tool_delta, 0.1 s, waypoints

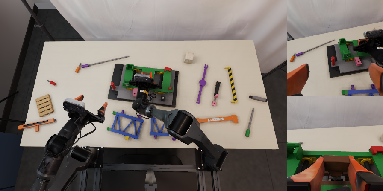R -11 866 425, 14 36 92, 99 0 -15, 38. L -231 686 216, 27 48 83, 95 1 -32, 98. Camera 980, -3 94 33, 100 3 0

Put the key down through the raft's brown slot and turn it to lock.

R495502501500499498462 L500500499500500500501
